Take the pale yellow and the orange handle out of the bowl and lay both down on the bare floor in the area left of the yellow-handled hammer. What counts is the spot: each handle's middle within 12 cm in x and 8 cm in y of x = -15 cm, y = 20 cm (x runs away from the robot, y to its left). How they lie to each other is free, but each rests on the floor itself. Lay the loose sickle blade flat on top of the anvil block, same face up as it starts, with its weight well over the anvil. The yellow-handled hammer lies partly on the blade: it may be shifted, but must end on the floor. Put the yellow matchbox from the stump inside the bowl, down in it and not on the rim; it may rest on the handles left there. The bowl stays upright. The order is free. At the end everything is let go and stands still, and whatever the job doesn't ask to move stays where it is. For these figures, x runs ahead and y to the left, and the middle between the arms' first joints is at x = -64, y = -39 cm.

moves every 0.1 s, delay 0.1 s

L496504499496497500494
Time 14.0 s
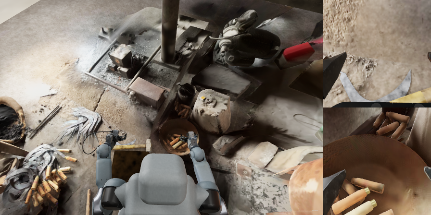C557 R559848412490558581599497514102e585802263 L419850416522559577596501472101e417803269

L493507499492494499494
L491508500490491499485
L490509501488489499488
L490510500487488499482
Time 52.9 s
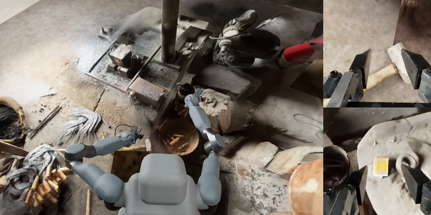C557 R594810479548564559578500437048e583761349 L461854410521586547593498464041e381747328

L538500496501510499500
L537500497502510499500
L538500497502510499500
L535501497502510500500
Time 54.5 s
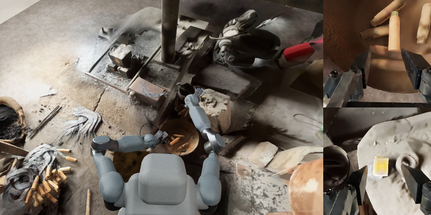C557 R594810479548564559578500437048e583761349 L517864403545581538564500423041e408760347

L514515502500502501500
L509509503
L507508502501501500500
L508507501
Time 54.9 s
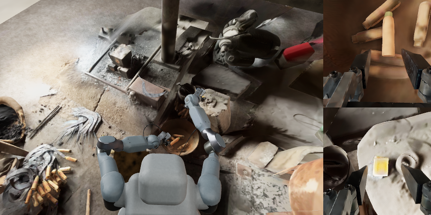C557 R594810479548564559578500437048e583761349 L523869403546581537562500422041e414763348

L508507500500502500500
L506506501
L505506503
L506505502
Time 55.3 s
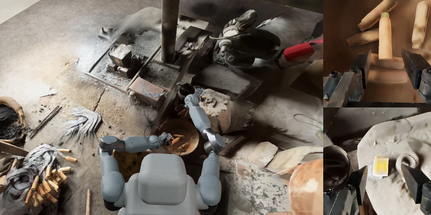C557 R594810479548564559578500437048e583761349 L525871403546581536561500421041e417764349

L506505501501501500500
L504504501
L502503500
hold
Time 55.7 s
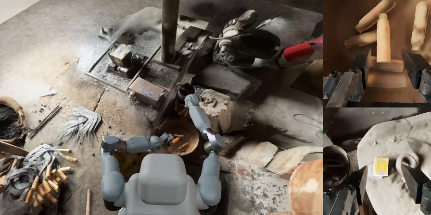C557 R594810479548564559578500437048e583761349 L527873403547581536560501420041e420766349

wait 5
L504513503
L507527506
L507537507499499500496
L504538510
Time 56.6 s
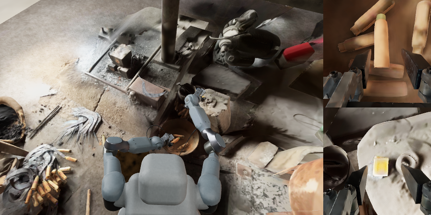C557 R594810479548564559578500437048e583761349 L531879404548580536560500420040e424769349

L501525508
L499517506e511513494
L502513506e510512493
L505513505
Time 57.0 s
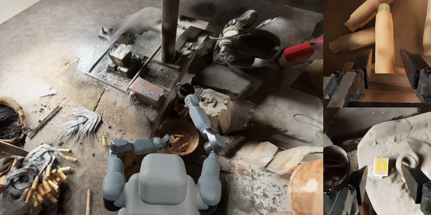C557 R594810479548564559578500437048e583761349 L532889406547581536560500420038e431774347

L505511507
L504511508
L504511508
L502507505500499501463
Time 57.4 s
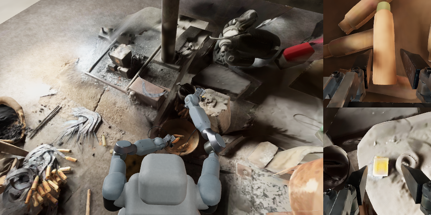C557 R594810479548564559578500437048e583761349 L535894408547581536560500420038e437777346

L499503502500500501463
L498501500500500500473
L498500500500500500473
L498500500500500500473
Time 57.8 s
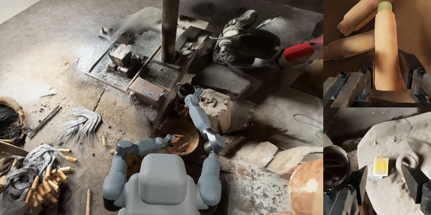C557 R594810479548564559578500437048e583761349 L535895409547581536561500420028e438777346

L494488498
L491475496
L487463498e464489499
L487458499e462488497
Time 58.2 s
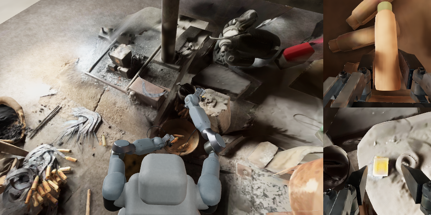C557 R594810479548564559578500437048e583761349 L531890408546582536561501421028e432775346

L478454503
L473450505
L470448507
L471449506
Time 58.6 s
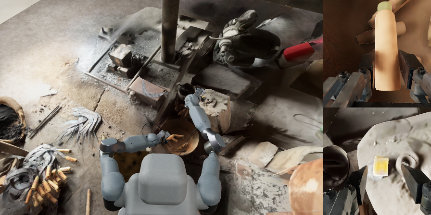C557 R594810479548564559578500437048e583761349 L519874409546581536561501421028e416768346

L478458504
L484466503
L494480501
L500490501
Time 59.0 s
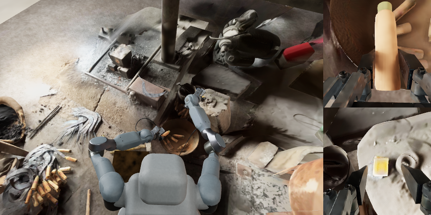C557 R594810479548564559578500437048e583761349 L510860411546581536561501421028e404759344

L503496500
L502497500
L502497501
L502497501
L501498501
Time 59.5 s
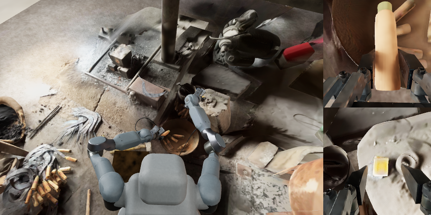C557 R594810479548564559578500437048e583761349 L510859411547581536561500420028e403758344

L501498501
hold
hold
hold
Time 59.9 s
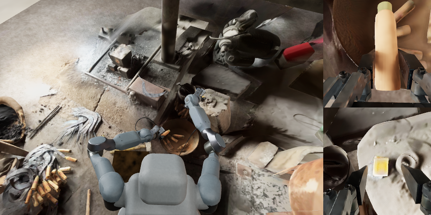C557 R594810479548564559578500437048e583761349 L510858411547581536561500420028e403758344

hold
L485500502500497500490
L470500504500495500490
L475501504500496501490
L478500502500496500490
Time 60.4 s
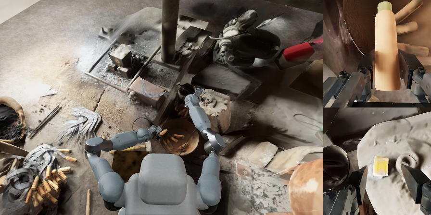C557 R594810479548564559578500437048e583761349 L503858412545581538564501423028e399757342

L473499502500495499490
L462501505500493500490
L463501505500493501490
L466499504500494500490e485490490
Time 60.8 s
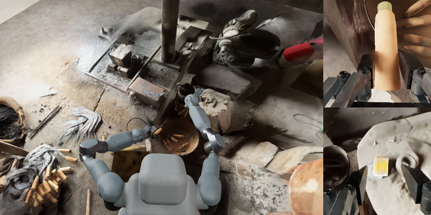C557 R594810479548564559578500437048e583761349 L491858414542581541569500428028e393755338

L465499505500494500490
L463500504500494501490
L464501504500494500490
L464501504500494500490
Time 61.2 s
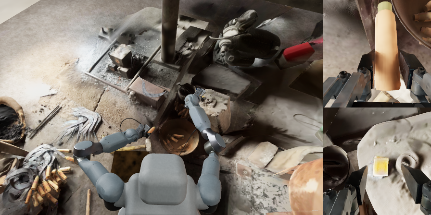C557 R594810479548564559578500437048e583761349 L477858417538581544575500434028e387752334

L463501504500494500490
L462500505501494500490
L462501505500493500490
L462502504500493500490
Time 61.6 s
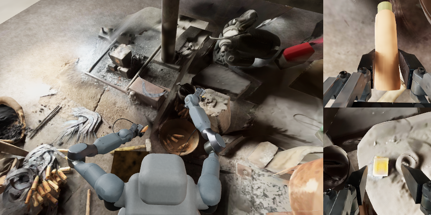C557 R594810479548564559578500437048e583761349 L463857419535581548581500441028e382749328

L462502503500493500490
L462503501500493501490
L462505500500493501490
L462505498500493500490e491502482
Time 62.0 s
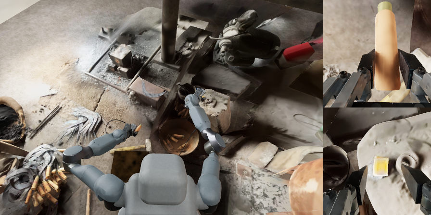C557 R594810479548564559578500437048e583761349 L449858420530581551586500448028e378747323

L461506497500493500490e491503481
L462508495500491500490
L463509493500490500490
L463510491500490501490
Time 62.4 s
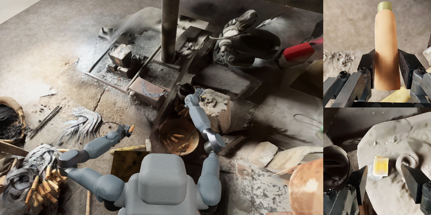C557 R594810479548564559578500437048e583761349 L435860419525580554591500458028e374747317

L463510490500490501490
L464511488500490501490
L465512487500490501490
L466513486499490500490
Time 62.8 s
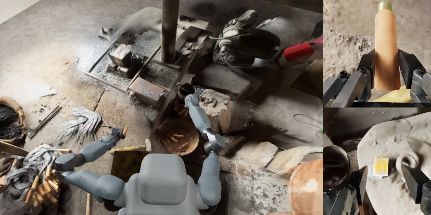C557 R594810479548564559578500437048e583761349 L420863416517580557596500471028e371747312

L466513485499490500490
L464512486500490501490e496503485
L465513485500490501490e497504485
L465513485500490500490
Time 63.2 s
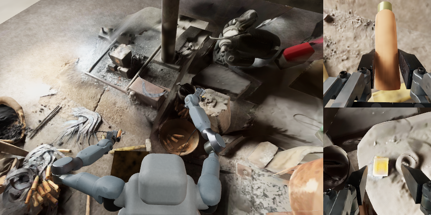C557 R594810479548564559578500437048e583761349 L408868411509581558599500485028e370747307

L465513485500490501490
L464513485500490501490
L466514484500490501490
L464513484499490501490
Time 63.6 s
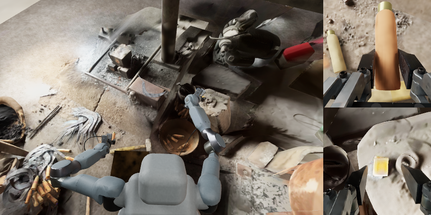C557 R594810479548564559578500437048e583761349 L395872406501580559600500498028e368747304

L465514483499490501490
L464514484500489501490
L466515483500489501490
L468517482500491501490
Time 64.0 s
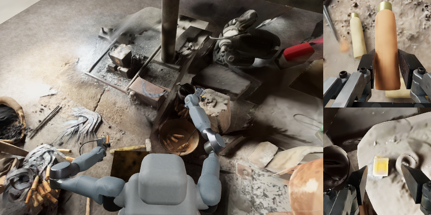C557 R594810479548564559578500437048e583761349 L382877400492581559599500513028e368748301

L470519481500492501490
L471521481499493501490e502511492
L475524480499494500490e503513493
L476525479500494500490
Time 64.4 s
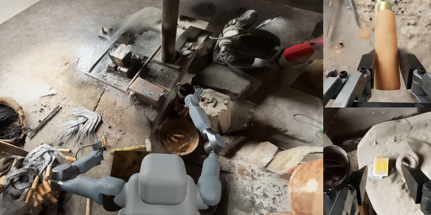C557 R594810479548564559578500437048e583761349 L371884394486581557597500524028e368751300

L478524480500495501490
L483521484499496501490
L488520488499496501490
L492518492
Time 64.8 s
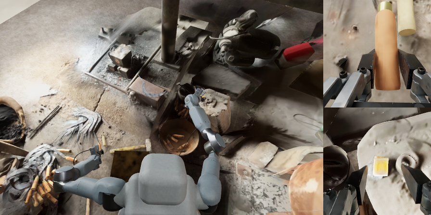C557 R594810479548564559578500437048e583761349 L364893389482581556595500530028e370755299

L495518494
L495516496
L496516496
L497511497500500501514
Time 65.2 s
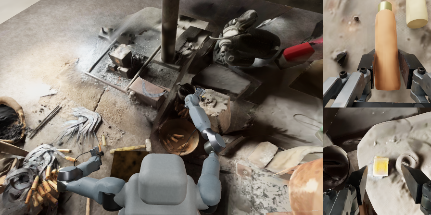C557 R594810479548564559578500437048e583761349 L363899388481581556595500531028e372760300

L497505497499500501514
L497502497499500500512
L498501497
L497501497
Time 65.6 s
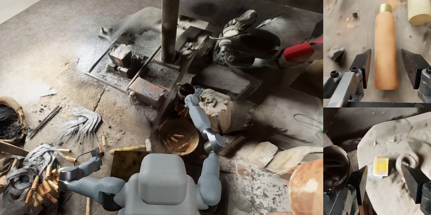C557 R594810479548564559578500437048e583761349 L363900388482581556595500531040e373761300

L497501497
L498502498
L500493497
L502485496
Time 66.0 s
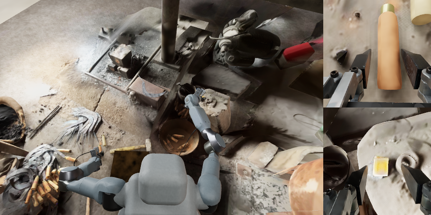C557 R594810479548564559578500437048e583761349 L362900387481581556595500532040e373760300

L504470496
L506460497
L506450501
L508446504e486463480
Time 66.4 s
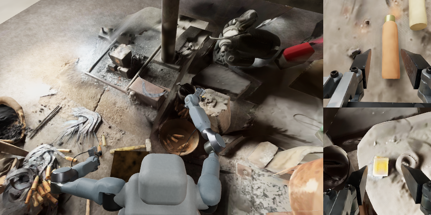C557 R594810479548564559578500437048e583761349 L361888384480581555595502532040e368750296

L507447508e489466481
L506450509
L506470506
L505488506
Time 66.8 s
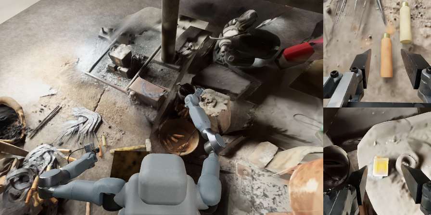C557 R594810479548564559578500437048e583761349 L362869386480581555595501532040e363738290

L505500502
L503500501
L502499501
L502499501
L502499501
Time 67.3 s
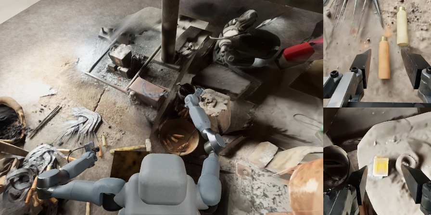C557 R594810479548564559578500437048e583761349 L362868386481581556595501532040e363736289

hold
hold
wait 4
R503511505
R505522510500498500500
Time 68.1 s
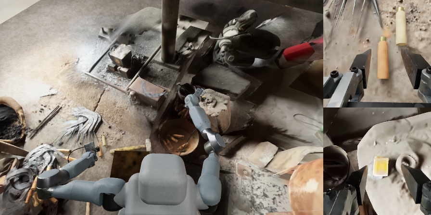C557 R594811480548564560578500437048e583760349 L363867386481581556595500531040e363736289

R506525510500498499500
R507521508500498499500
R504515506
R505511504
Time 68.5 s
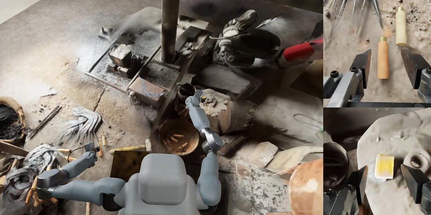C557 R596819483546564561580500440048e580760350 L363867386481581556595500531040e363736289

R503509504
R502509504
R503509503
R503509503
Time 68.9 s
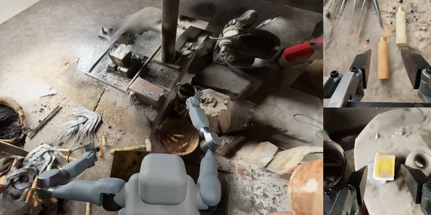C557 R597823485546564561580500440048e577760352 L363867386481581556595500531040e363736289

R502505502500500500460
R500501501500500500460
R500499501500500500464
R500499501500500500474
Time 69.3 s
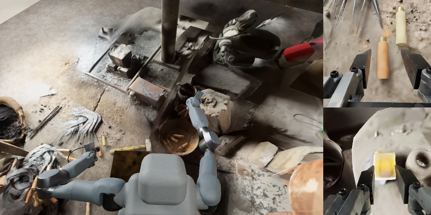C557 R598825485546564561580500440028e575759352 L363867386481581556595500531040e363736289

R499500501500500500474
R498500501500500500474
R499490500
R500481500
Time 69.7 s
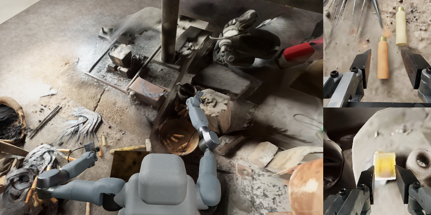C557 R598825485547564561580500439028e575759352 L363867386481581556595500531040e363736289

R500474497
R499472494
R498475492
R497480492
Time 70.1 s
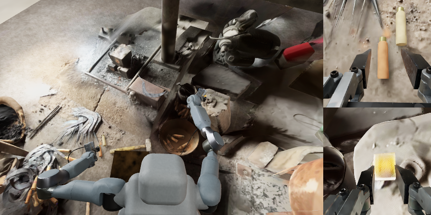C557 R599815484547564561579499439028e581759351 L363867386481581556595500531040e363736289

R497490495
R498497498
R499502499
R501502499
